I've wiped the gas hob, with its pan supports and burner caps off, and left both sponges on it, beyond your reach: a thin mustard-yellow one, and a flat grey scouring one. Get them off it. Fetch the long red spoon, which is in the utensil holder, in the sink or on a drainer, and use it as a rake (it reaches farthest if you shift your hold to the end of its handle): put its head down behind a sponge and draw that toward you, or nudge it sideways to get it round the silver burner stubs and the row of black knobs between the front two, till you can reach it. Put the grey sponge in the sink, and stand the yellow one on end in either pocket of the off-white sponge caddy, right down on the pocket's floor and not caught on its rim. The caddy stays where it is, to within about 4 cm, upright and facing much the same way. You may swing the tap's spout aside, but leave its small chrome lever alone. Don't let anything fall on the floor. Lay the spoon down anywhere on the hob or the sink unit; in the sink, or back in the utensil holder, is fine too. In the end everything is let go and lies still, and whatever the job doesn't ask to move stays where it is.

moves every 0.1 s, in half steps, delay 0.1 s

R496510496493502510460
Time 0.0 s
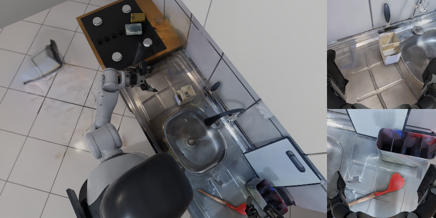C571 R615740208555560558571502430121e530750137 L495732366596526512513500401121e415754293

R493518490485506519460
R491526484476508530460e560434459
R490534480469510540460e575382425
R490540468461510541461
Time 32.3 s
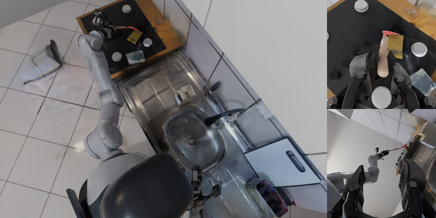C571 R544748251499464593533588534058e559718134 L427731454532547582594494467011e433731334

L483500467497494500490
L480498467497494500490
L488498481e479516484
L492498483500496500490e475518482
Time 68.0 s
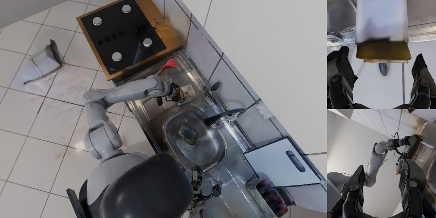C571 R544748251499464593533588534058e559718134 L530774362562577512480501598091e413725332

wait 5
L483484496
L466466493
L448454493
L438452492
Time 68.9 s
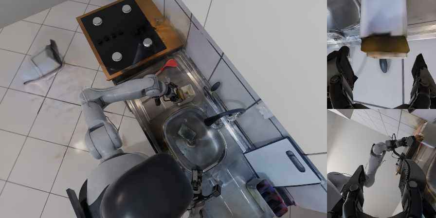C571 R544748251499464593533588534058e559718134 L524769360563577511480502598091e408722331

L428454490
L424456488
L454476494e466514463
L486492499e491512484
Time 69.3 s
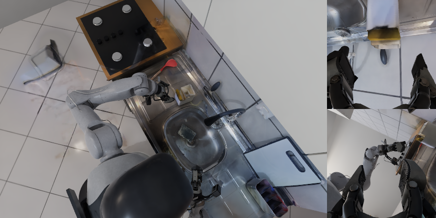C571 R544748251499464593533588534058e559718134 L512761358562577512481501598091e398718326

L500498500
hold
hold
hold
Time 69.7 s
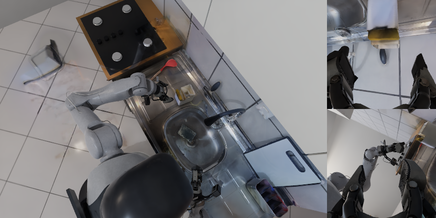C571 R544748251499464593533588534058e559718134 L512761358562577512480501598091e397719325

hold
hold
hold
hold
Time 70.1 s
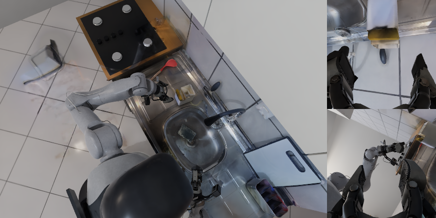C571 R544748251499464593533588534058e559718134 L512761358562577512480501598091e397719325

hold
hold
hold
hold
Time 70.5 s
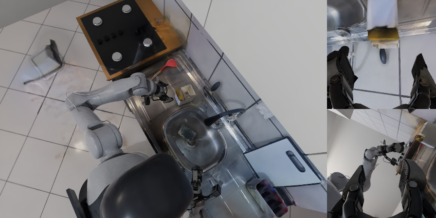C571 R544748251499464593533588534058e559718134 L512761358562577512480501598091e397719325

hold
hold
hold
hold
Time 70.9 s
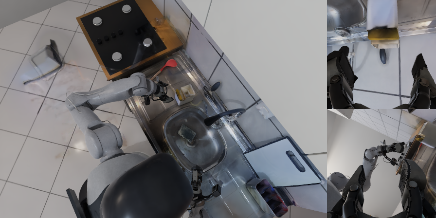C571 R544748251499464593533588534058e559718134 L512761358562577512480501598091e397719325

done
